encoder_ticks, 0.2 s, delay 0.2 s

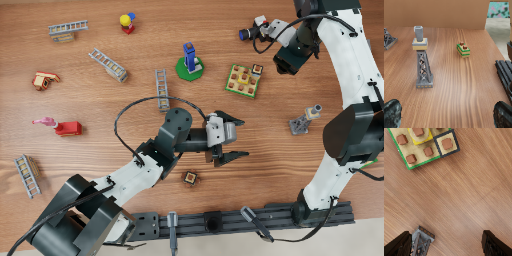R joints 4 113 111 -83 0 -43, 389 -226 170, 8 3 -100, 72 -69 3, 59. L joints -41 82 27 40 48 10, 188 -77 175, 2 -98 -20, -100 -2 1, 67. Camera -4 50 883, 31 -1 -95, -7 -100 -1
2097,3337,3309,1101,2046,1564,59,1580,2983,2355,2507,2595,2163,67

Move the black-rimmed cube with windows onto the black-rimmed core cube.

2141,3471,3431,1081,2060,1453,59,1586,2964,2339,2505,2595,2175,68
